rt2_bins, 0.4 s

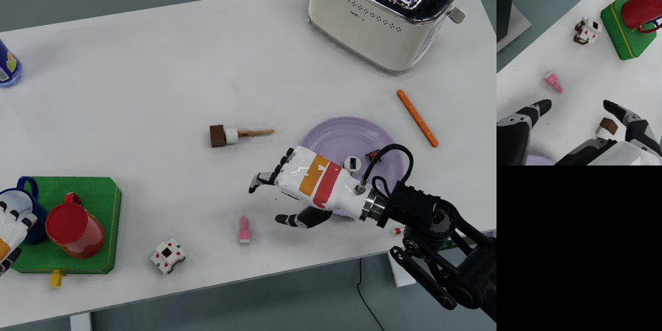R 401 -65 133, 7 67 -74, 62 55 56, 59, tips -7 90 205, -9 172 212, -16 119 145, -37 124 145, -55 128 144. L 392 307 183, 25 -1 -97, 73 -65 20, 31, tips -16 118 185, -11 177 185, 1 134 131, 21 141 129, 39 150 128. Camera 148 9 948, 37 -7 -93, -18 -98 0

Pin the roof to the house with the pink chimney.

0 121 140 111 89 116 148 141 128 132 128 128 124 127 128 128 128 128 128 128 128 128 128 128 128 128 128 128 128 154 128 128 128 128 128 128 128 128 128 128 128 128 128 128 128
